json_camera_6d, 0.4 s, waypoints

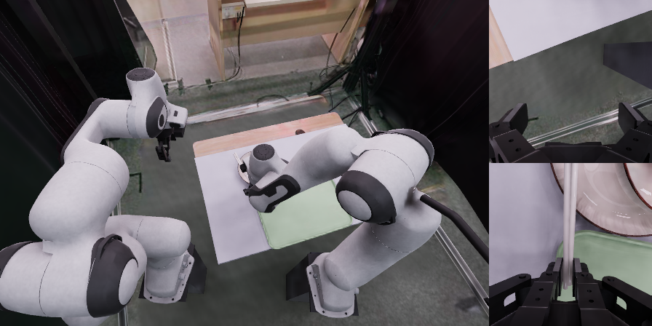R 54 128 1133, -2 50 87, 89 -38 24, 9. L -261 -49 951, 0 54 84, -5 84 -54, 85. Camera 1122, 2 -50 -86
{"right": {"position": [0.054, 0.128, 1.133], "rotation": [-0.447, -0.778, 0.440, 0.894, -0.379, 0.238], "gripper": 0.009}, "left": {"position": [-0.261, -0.049, 0.951], "rotation": [0.999, 0.046, -0.025, -0.053, 0.843, -0.536], "gripper": 0.085}}

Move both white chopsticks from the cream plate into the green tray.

{"right": {"position": [0.166, 0.131, 1.121], "rotation": [-0.858, -0.451, 0.245, 0.513, -0.737, 0.440], "gripper": 0.000}, "left": {"position": [-0.261, -0.049, 0.951], "rotation": [0.999, 0.046, -0.025, -0.053, 0.843, -0.536], "gripper": 0.085}}
